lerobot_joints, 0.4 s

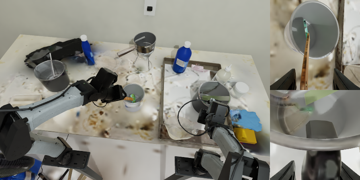R joints -10 59 17 -6 6 1, 257 -385 92, 63 -24 -74, -30 -95 6, 50. L joints -35 78 57 -31 5 -47, 276 76 201, 43 -45 -79, 0 -87 49, 47. Camera -146 -8 888, 56 2 -83, 6 -100 2
{"right_j1.pos": -9.8, "right_j2.pos": 59.3, "right_j3.pos": 16.5, "right_j4.pos": -5.5, "right_j5.pos": 6.0, "right_j6.pos": 1.3, "right_grip.pos": 51, "left_j1.pos": -35.4, "left_j2.pos": 77.9, "left_j3.pos": 56.5, "left_j4.pos": -30.8, "left_j5.pos": 5.1, "left_j6.pos": -46.6, "left_grip.pos": 48}

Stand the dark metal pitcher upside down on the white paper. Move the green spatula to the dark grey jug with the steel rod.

{"right_j1.pos": -10.4, "right_j2.pos": 61.0, "right_j3.pos": 16.1, "right_j4.pos": -2.8, "right_j5.pos": 5.6, "right_j6.pos": 1.1, "right_grip.pos": 50, "left_j1.pos": -35.7, "left_j2.pos": 79.0, "left_j3.pos": 54.6, "left_j4.pos": -29.5, "left_j5.pos": 3.6, "left_j6.pos": -46.4, "left_grip.pos": 47}
